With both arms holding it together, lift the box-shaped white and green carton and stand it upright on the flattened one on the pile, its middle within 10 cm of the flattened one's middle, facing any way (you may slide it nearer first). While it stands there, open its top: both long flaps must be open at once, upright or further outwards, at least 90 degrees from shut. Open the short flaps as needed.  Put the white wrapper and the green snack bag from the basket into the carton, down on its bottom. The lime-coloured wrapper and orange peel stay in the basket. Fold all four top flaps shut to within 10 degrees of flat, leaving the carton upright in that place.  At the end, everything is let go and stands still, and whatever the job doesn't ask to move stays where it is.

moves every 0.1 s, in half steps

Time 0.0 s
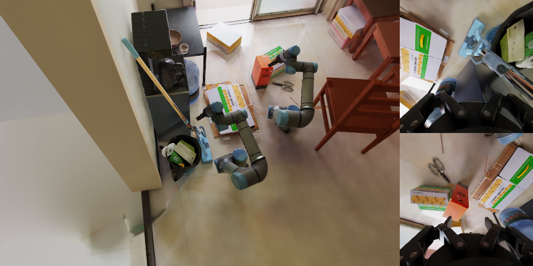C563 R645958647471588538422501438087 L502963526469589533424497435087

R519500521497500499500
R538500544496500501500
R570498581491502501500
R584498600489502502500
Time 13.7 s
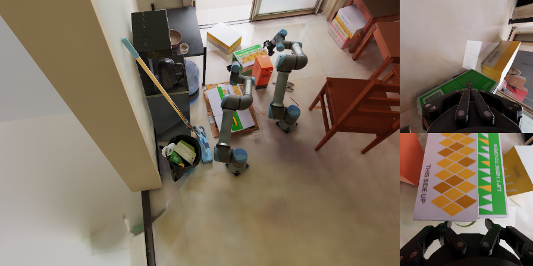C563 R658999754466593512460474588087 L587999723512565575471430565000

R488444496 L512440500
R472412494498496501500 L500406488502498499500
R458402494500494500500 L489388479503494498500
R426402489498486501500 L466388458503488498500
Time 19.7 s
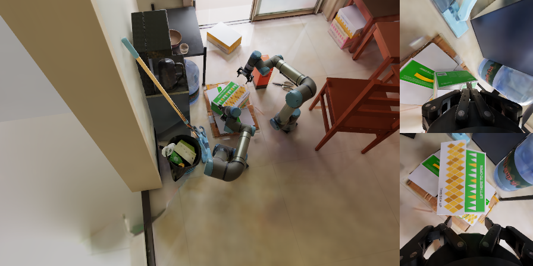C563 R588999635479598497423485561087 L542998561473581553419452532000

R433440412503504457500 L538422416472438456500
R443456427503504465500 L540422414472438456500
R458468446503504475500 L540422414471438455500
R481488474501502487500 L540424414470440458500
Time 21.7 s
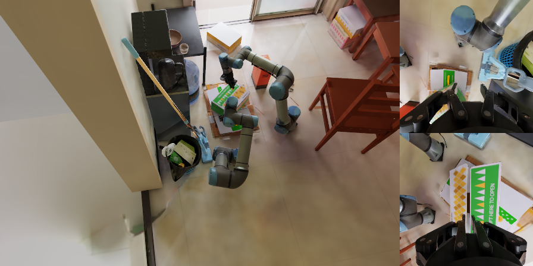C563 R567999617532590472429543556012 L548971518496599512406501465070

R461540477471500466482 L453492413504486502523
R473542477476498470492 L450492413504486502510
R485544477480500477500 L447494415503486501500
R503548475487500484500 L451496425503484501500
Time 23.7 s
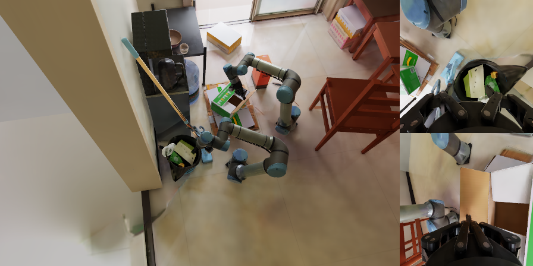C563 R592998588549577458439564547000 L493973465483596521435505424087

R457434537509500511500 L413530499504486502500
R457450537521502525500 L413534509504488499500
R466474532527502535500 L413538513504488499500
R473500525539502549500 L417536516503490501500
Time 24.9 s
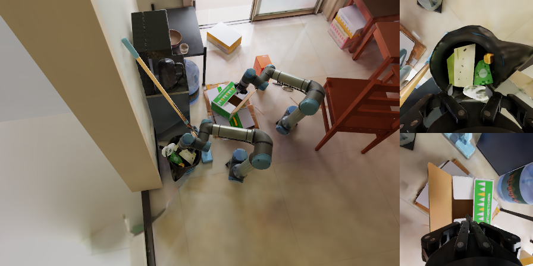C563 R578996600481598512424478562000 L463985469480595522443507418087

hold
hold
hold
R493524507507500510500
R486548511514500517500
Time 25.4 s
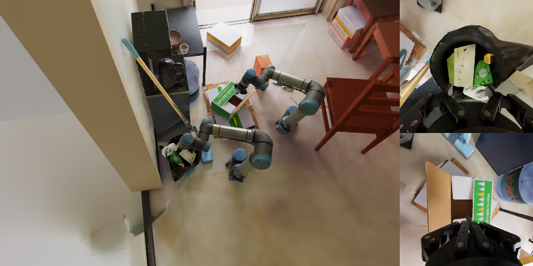C563 R577998600478597514425474561000 L463985469480595523443507418087

R478580517521500529500
R474590519525502531500
R475588516518502524500
R480576513511502514500
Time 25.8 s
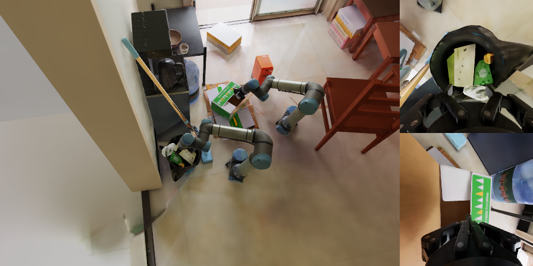C563 R572999604463589526432455557000 L463985469480595523443507418087

R482568512
R485568510
R482556512
R480546513
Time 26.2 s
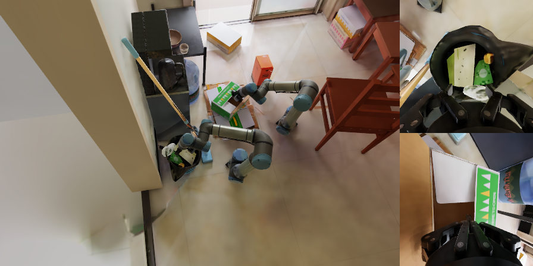C563 R569999606462588527432453557000 L463985469480595523443507418087

R478534517
R476528518
R482494516
R489468509
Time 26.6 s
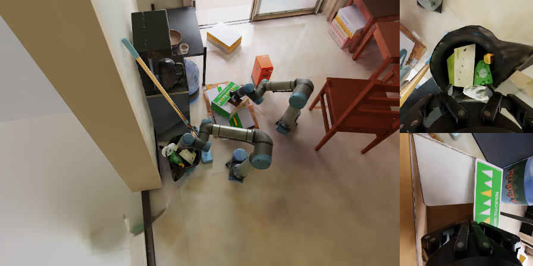C563 R566999608462588527432453557000 L463985469480595523443507418087

R494442509
R492438510
R481432519
R475430524
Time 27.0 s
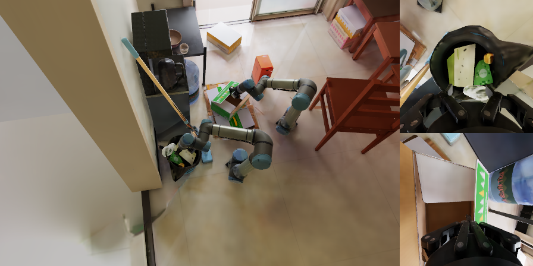C563 R563999611462588527432453557000 L463985469480595523443507418087

R462430534
R456432538
R443442549
R437454553
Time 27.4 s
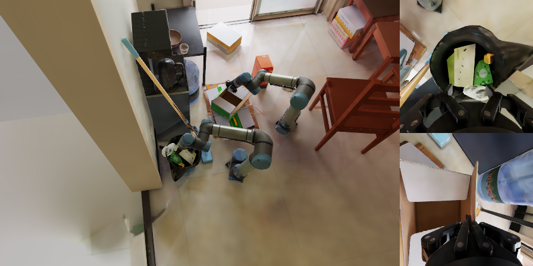C563 R555999618462588528432453557000 L463985469480595523443507418087

R431476559
R428490559
R433512555
R439520549
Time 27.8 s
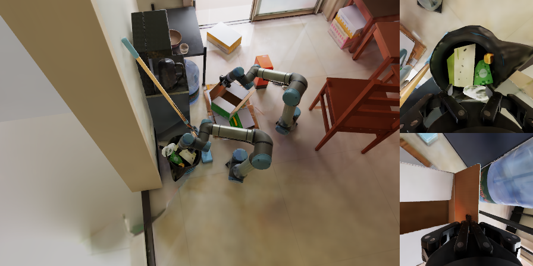C563 R542999628462588527432453557000 L463985469480595523443507418087

R465514530
R482496516
R512462492 L501524502
R528436481 L503546505
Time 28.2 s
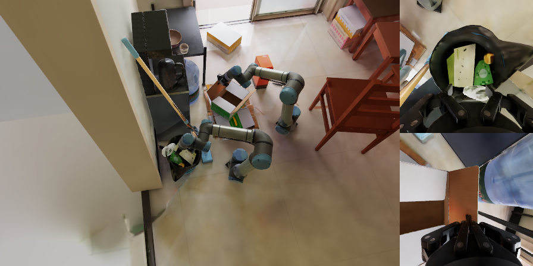C563 R540999630462588527432453557000 L463987469480595523443507418087

R549430466491498497500 L507576510
R559444462482496495500 L506586513500502500500
R573476458464494488500 L503578512
R580500455451492487500 L499560510
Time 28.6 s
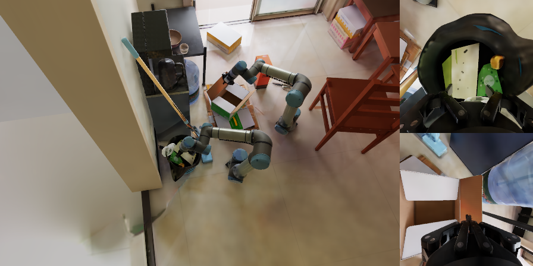C563 R549993624464592517430461560000 L464999471480595523443507418087

R588524452438490481500 L497546509
R592530450435490480500 L497546509
R575528458443492482500 L494540509
R559524469455494486500 L494536509
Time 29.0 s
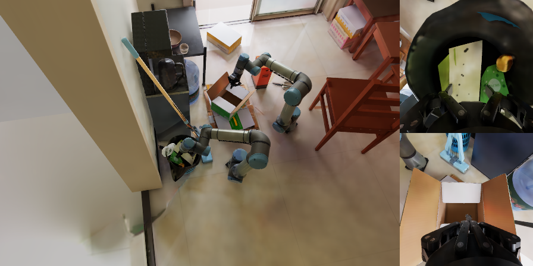C563 R566998614477594475423498564000 L464999472480595523443507418087

R528512484477496494500 L496522505
R513504494492498498500 L499512503
hold
hold
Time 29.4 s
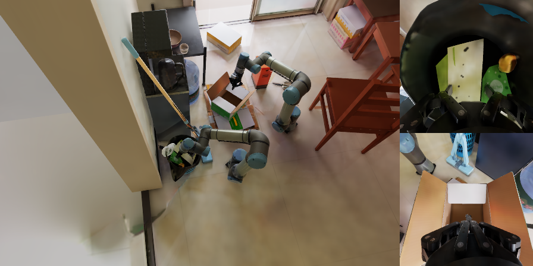C563 R569999613479593469422503563000 L463999473480595523443507418087

hold
hold
R495524492492500505500 L500502500498500501460
R489550483483500511500 L500500500498500501460
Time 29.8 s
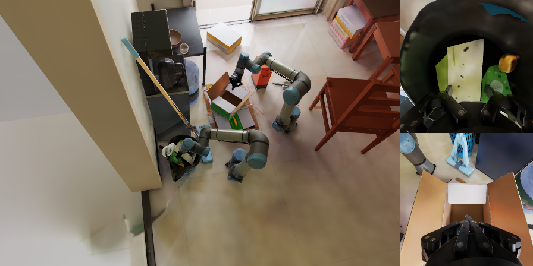C563 R568999612477592467422504563000 L463999473480595522443507418079

R483584473473500520500 L500500500500500500460
R479600468469500525500 L500498500501500502460
R480596470473500520500 L498498501501500502460
R481582474483500514500 L498500501500500500460
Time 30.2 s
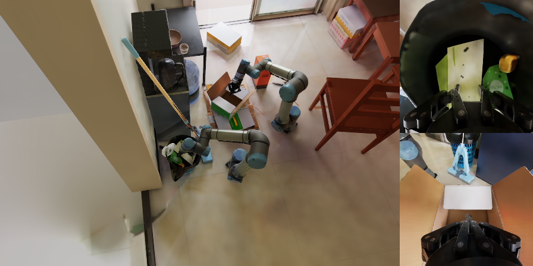C563 R565999607467582453422504562000 L463999473479595523443507418050

R482566476492500505500 L500500500500500500460
R483564473 L500500500500500500460
R481550472 L504480495
R480542470 L507462493
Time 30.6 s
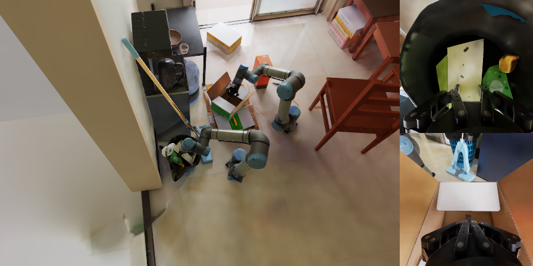C563 R562999602465579450421504562000 L464999473479595522443507418050

R479530471 L507430493
R479528471 L502416496
R486494483 L502386499
R493466493 L502370499
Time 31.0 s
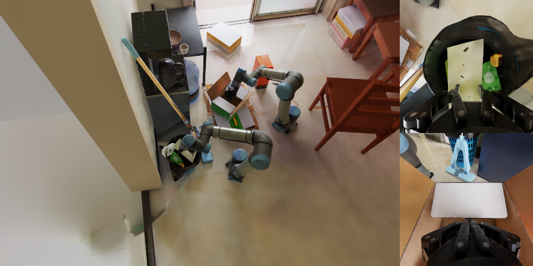C563 R559999598465579450421504562000 L464992472479595522443507418050

R496436501 L517378496499494498490
R494432499 L531402492498488497490
R486424490 L567436482494474494490
R481418481 L592452473492464491490
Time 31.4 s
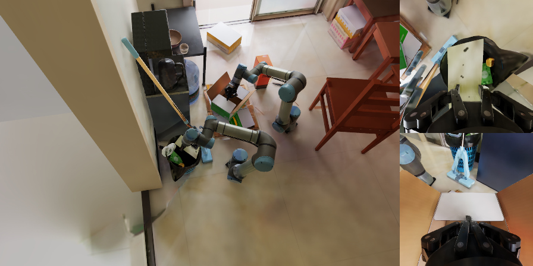C563 R557999597465579450421504562000 L472975470480596518451506413050

R469418467 L628468469488452489490
R463420457 L645472470487444487490
R450434442 L648478492489444490490
R443444434 L638482510492444491490
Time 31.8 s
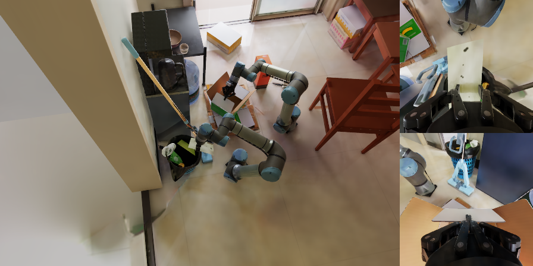C563 R550999589465579450421504562000 L497970466483598505483502401050

R439472425 L623490542495450496490
R439490425 L617492560496450498490
R447508434 L606496582498456501490
R469504463 L574498562500468500490
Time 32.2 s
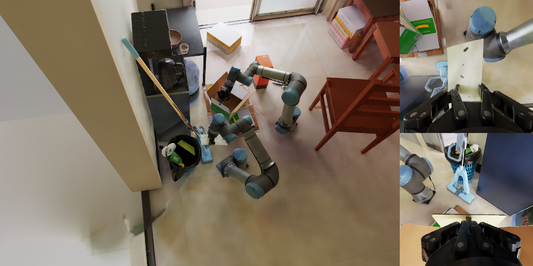C563 R540999576465579450421504562000 L517969477484599497513499401050

R476508470 L566498569501470502490
R485504484 L545498547500478500490
R499484503 L567498573499470503490
R521460532 L573498579499466503490
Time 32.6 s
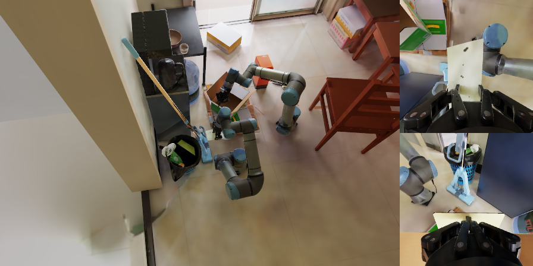C563 R539999575465579450421505562000 L528969488484599494529499404050

R541430559 L576500584499468503490
R548418574502500499500 L558498563501474502490
R559424595505500497500 L526500529500488500490
R564442602507500496500 L511498514
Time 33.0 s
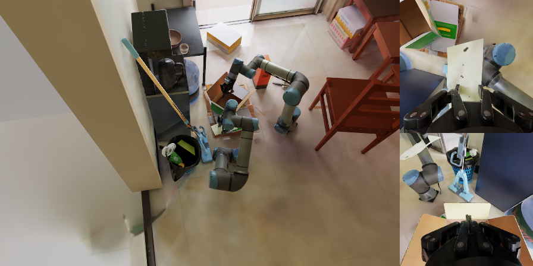C563 R548989588466580451421505562000 L537969498484598492543500410050

R572460618510500493500
R577468626510500493500
R581472636512498492500
R583474635512498492500
